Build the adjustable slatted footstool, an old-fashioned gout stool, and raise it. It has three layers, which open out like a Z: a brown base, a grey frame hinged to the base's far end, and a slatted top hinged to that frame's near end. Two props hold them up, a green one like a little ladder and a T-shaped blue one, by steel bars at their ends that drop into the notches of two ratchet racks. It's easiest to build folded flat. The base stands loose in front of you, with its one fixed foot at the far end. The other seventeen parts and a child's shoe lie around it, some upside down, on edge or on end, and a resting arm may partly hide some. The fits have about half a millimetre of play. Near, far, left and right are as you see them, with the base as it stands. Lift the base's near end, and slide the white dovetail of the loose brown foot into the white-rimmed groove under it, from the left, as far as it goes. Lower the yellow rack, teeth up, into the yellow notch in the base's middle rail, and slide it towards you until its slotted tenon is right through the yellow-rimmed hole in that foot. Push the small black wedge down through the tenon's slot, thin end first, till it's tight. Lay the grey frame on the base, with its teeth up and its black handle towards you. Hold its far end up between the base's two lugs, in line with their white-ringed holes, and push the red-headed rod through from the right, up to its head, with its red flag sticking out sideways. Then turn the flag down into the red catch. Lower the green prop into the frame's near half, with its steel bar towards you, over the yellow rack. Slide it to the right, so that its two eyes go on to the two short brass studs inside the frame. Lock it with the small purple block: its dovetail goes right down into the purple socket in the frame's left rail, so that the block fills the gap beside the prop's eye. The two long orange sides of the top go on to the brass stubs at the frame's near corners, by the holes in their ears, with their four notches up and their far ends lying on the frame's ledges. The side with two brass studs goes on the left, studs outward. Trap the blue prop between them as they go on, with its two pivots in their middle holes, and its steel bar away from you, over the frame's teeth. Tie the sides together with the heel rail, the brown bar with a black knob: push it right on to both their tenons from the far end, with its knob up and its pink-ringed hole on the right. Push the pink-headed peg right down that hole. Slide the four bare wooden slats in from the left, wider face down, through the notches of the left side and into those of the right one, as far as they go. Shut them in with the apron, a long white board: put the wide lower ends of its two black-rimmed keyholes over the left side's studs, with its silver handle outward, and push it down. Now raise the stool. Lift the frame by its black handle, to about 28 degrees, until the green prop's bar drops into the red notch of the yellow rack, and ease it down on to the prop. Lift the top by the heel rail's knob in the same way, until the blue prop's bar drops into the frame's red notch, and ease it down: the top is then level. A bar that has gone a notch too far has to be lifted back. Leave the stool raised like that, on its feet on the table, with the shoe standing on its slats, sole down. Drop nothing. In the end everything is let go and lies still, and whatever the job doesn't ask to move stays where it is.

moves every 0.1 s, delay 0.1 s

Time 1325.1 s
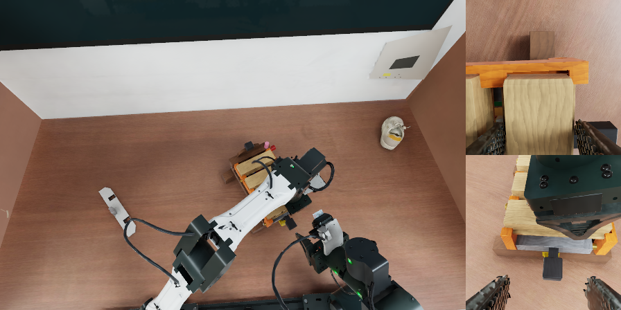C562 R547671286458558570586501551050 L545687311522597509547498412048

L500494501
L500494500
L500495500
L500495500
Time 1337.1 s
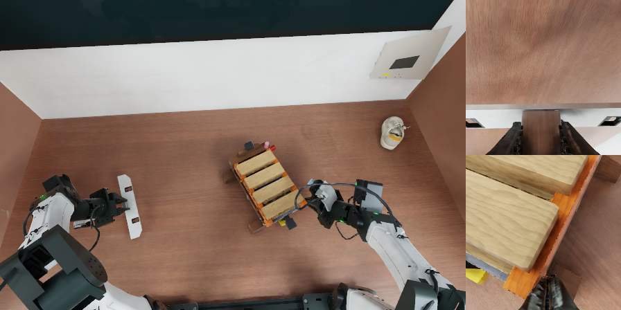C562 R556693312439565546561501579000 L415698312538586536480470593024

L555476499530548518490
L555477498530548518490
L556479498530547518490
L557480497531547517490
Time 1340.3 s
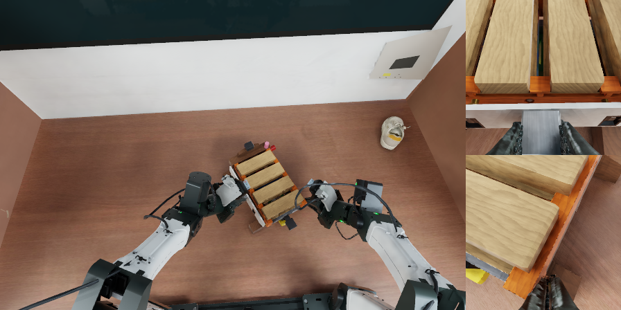C562 R556693312439565546561501579000 L507686315574555538547499411024

L500498500
L500498500
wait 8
L501498501
L502499501
L503499502501501499490
L504498503
L503500501
L503502500
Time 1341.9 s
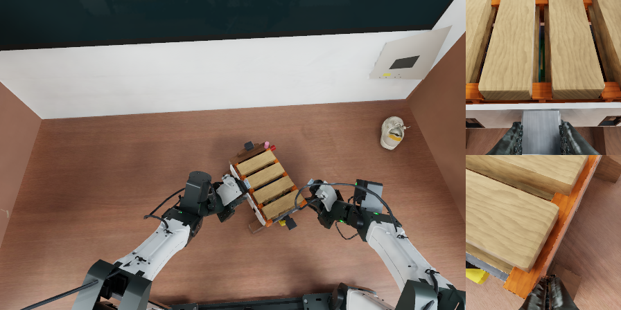C562 R556693312439565546561501579000 L508685315574554539546501411024

L502502500
L502503500
L502503500
L502503500
L502503500
L501503500
L501504499
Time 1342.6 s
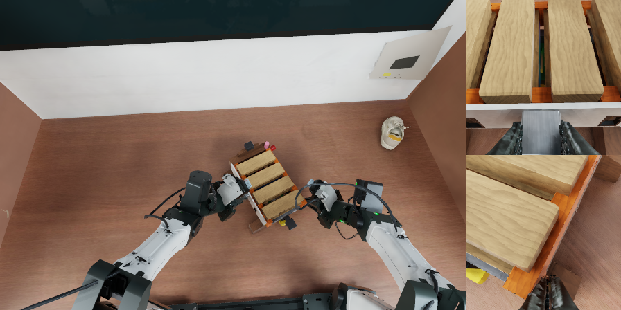C562 R556693312439565546561501579000 L508684316575554540546501411024

L500504499
L500503499
L500502499
hold
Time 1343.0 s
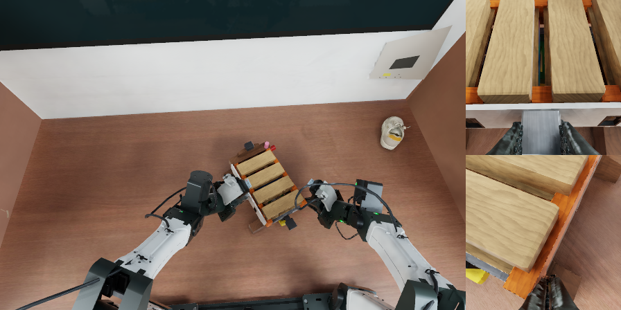C562 R556693312439565546561501579000 L508685316575554539546501411024

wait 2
L500502499
L500504499
L500504499
L500503499
L499502498
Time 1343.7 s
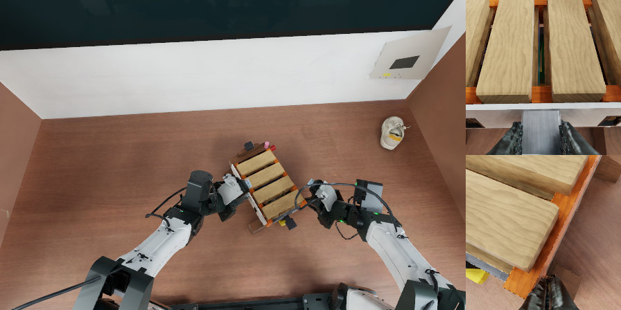C562 R556693312439565546561501579000 L509686316575554539546500411024

L499502498
L499502498
L499502498
L499502498
L499502498
L499502498
L499502498
L499503498
L499502498
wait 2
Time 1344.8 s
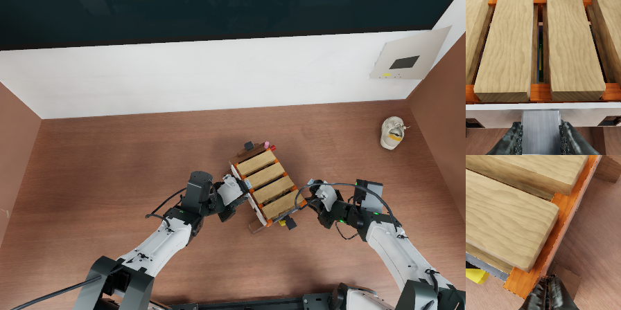C562 R556693312439565546561501579000 L509686315575554539546500411024

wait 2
L501500500
L502500501
L502499501
L503499502
L503499502
L502499502
L502499502
L502499503
L501499503
L501499503
L501499503
L501499503
L501499503
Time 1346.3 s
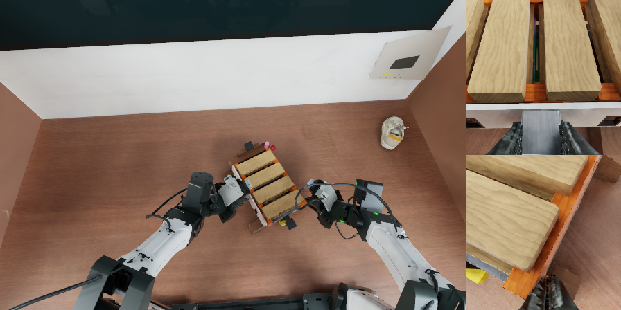C562 R556693312439564546561501579000 L509686315575554538545499411024

L500498503
L500497503
L500497503
L500497503
L500498503
L500498502
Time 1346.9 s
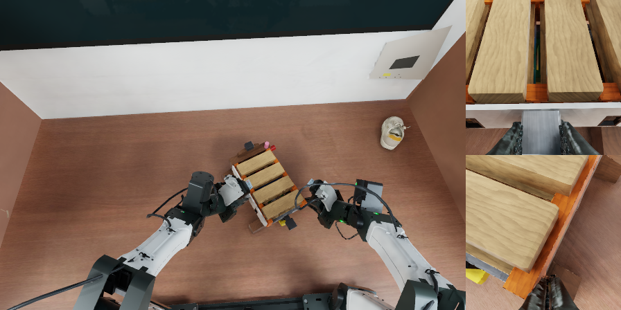C562 R556693312439564546561501579000 L509686315575554538546500411024

L500498501
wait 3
L500498501
L500497502501500499490
L500497502
L500498502
L500498502
L500498502
L500498502
L501498501
L501498501
L501498501
L501498501
L501498501
L500497502
L499496503501499499490
L499495503
L500495503
L500495502
L500494503502500499490
L500494503
L500494502
L500494502
L500495502
L500495502
L500495502
L500495502
L500495502
L500495502
L501495502
L500496501
L500498500
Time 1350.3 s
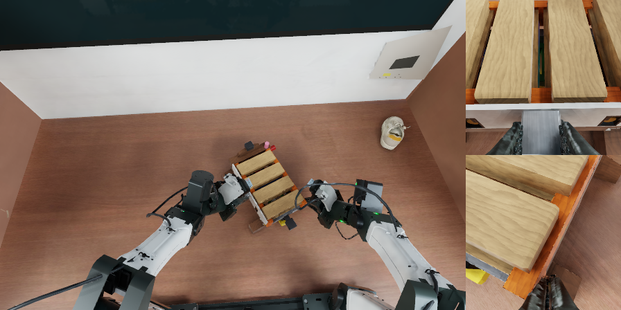C562 R556693312439564546561501579000 L509685316575554539546500411024

L500498500
L500498500
L500498500
L500498500
L500498500
L500498500
L500498500
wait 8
L501499501501500499490
L503500501
L505501501501500498490
L506503501501500498490
L505504501
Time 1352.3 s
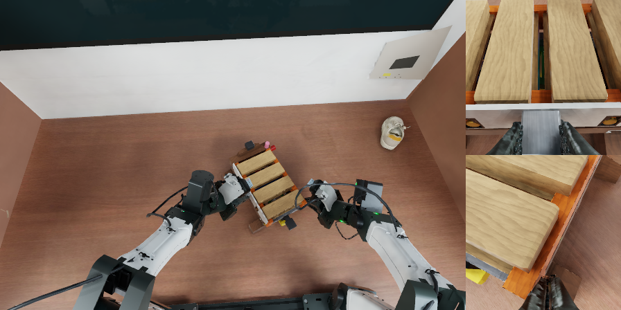C562 R556693312439564546561501579000 L510685316576552539545501411024

L503505501
L503505501
L502507499
L502507499
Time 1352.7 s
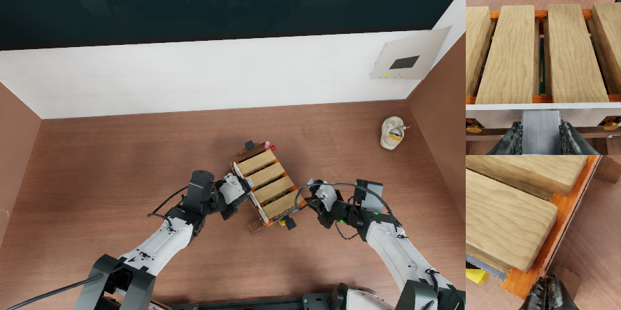C562 R556693312439564546561501579000 L510684317576551540545502411024

L502507499
L502507499
L502507499
L502509499
L502511499
L501513499
L501515498
L501517498
L500519498
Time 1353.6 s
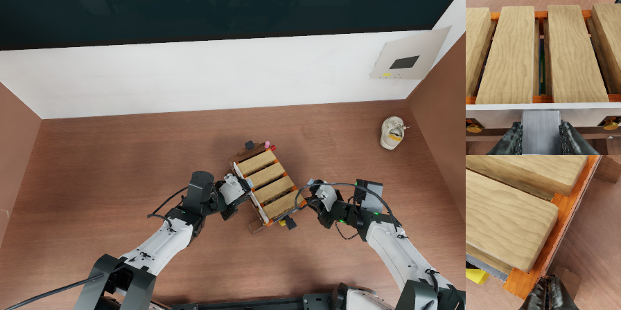C562 R556693312439564546561501579000 L510684317577550541546502411024

L501519498
L501518498497500501490
L500518498497500501490
L500518498497500501490
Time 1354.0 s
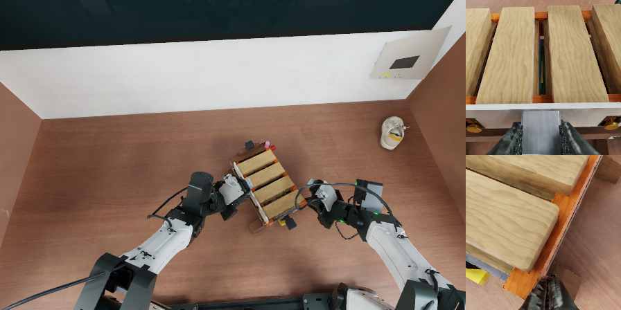C562 R556693312439564546561501579000 L510684317577549541545503411024

L501518498497500502490
L501518498497500502490
L501517498497500502490
L500518498497500502490
L500518497496500502490
L501519496496501502490
L501519495496501503490
L501519495496501503490
L501519495496501503490
L500519495496501503490
L500519496496501503490
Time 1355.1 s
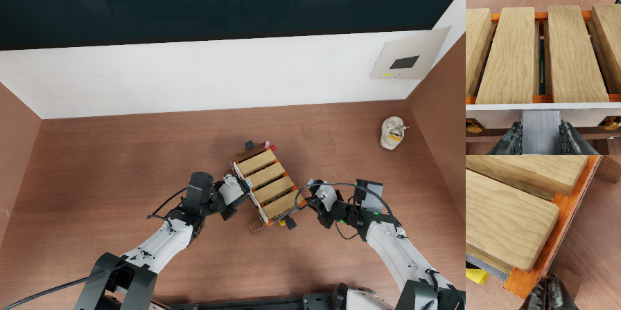C562 R556693312439564546561501579000 L510685317577549541545503411024

L500517496496501502490
L500513496496500501490
L499512495496500501490
L499512495495500501490
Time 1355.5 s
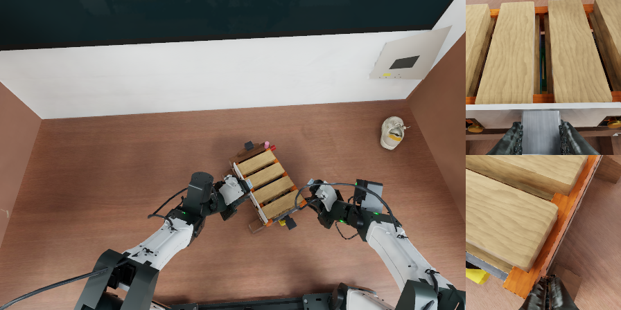C562 R556693312439564546561501579000 L510686317577550541545503411024

L499512495495500501490
L499512496496500501490
L499512496496500501490
L500513494495500501490
L500513493494500501490
L500514492493500501490
L500514492493501500490
L500514492493501500490
L500514492493501500490
L500514492493500501490
L500514492493500501490
L500513492493500501490
L501513492493501501490
L500513492494500500490
L500513492494500500490
L500514492493500501490
L500514492493500501490
L501515490492501500490
L501516487491501500490
L501517486491502500490
L501518484490502501490
L501519481488503501490
L501520480488503500490
L501516483490502500490
L501515483491502500490
L501515483491502500490
L501515483491502500490
L501515483491502500490
L501515483491502500490
L501514484491502500490
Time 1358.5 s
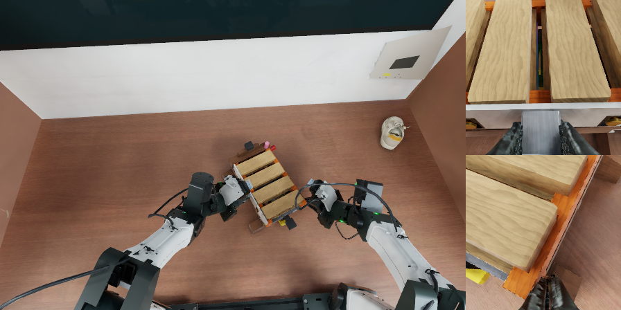C562 R556693312439564546561501579000 L510687316577551539545501411024

L501513485492502500490
L501513485493502500490
L501512485493502500490
L501513485493502500490
L501513485493502500490
L502513485493502500490
L501513485493502500490
L500514487493501501490
L498515490494500501490
L497515492494499502490
L496516493494499503490
L495515494495498503490
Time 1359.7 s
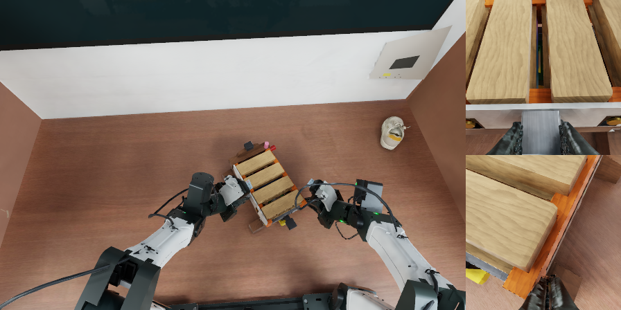C562 R556693312439564546561501579000 L510688316576551539545501411024

L494515497496498503490
L494515497496498503490
L494515496496498503490
L494515496496498503490
L494515496495498503490
L494515496495498503490
L494514496496498503490
L494514496496498503490
L494514496496498503490
L494514496496498503490
L494514496496498503490
L494515496496498503490
L494515496496498503490
L492517497495497504490
L491519498495496505490
L490519498495496505490
L491519499495496504490
L491518499496496504490
L491519498495496504490
L490519498495496505490
L490519498495496505490
L491519498495496505490
L491519499496496505490
L491518499496496505490
L491519498496496505490
L491519498496496505490
L496508499498498502520
L500498501501500500520
L500498501501500500517
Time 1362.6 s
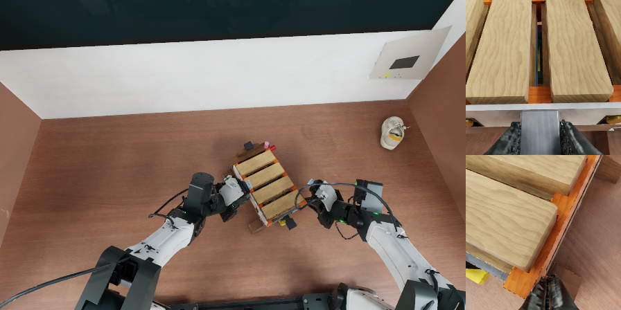C562 R556693312439564546561501579000 L510690315577553537544498410042

L500493505503499499500
L499493506503498500500
L498494507503498500500
L498494507504497501500
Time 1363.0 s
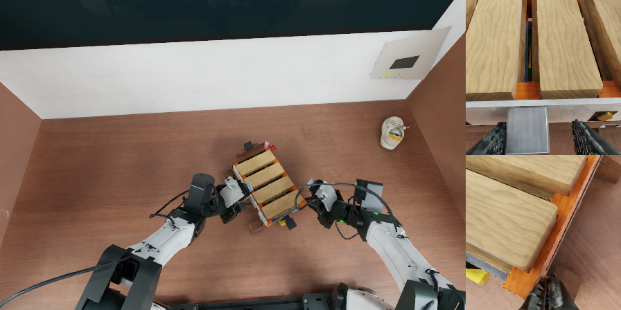C562 R556693312439564546561501579000 L511689314578552535543497410043

L497494508504497501500
L497495508503497501500
L497495507503497501500
L498494507503498500500
L498494506503498500500
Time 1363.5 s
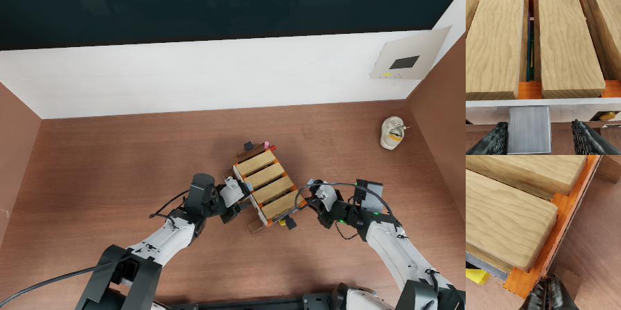C562 R556693312439564546561501579000 L510690315577552537544498410043

L499495504
L499495503
L500495502
L500496501
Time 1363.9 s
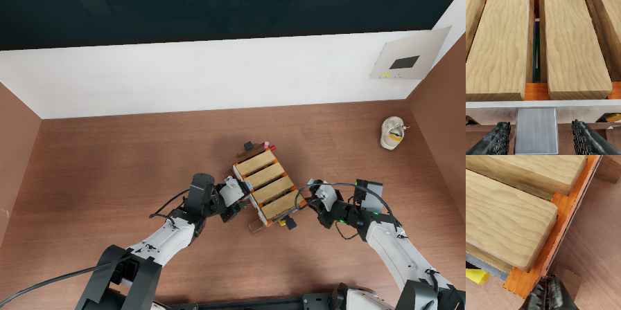C562 R556693312439564546561501579000 L510689316576552538545500411043

L501496501
L501498501
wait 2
R512499506 L494488497501500498500
R525499512 L487478495501501496500
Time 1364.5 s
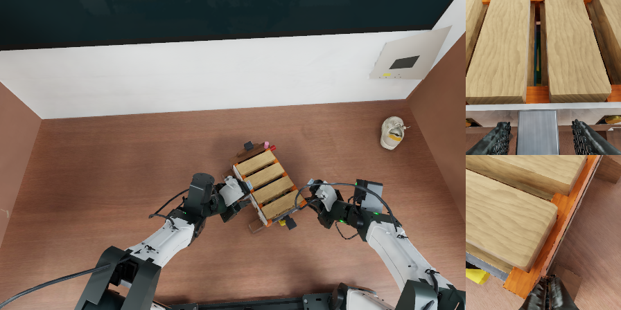C562 R556693312439565545561502579000 L510688316576551539545501411043

R524482511501501500500 L477473487504498491500
R516464507504500500500 L469477482506496487500
R503442499507502500500 L457491469508491479500
R497426494509505499500 L448501462509486473500
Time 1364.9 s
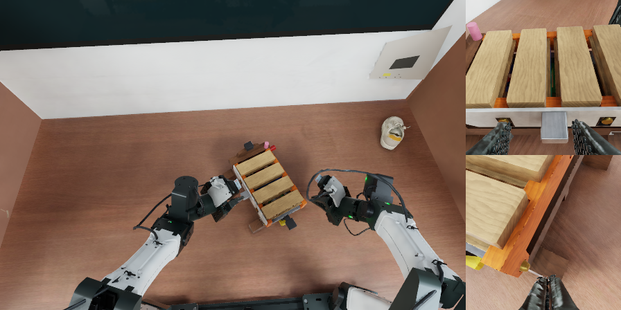C562 R561687313440567543563506578000 L500674315579531553552512416043

R491421486508509500500 L463515466498491480500
R487425482505513501500 L485525476486498490500
R481447470502519502500 L498518488487502495500
R477465462500525502500 L499513492492501497500
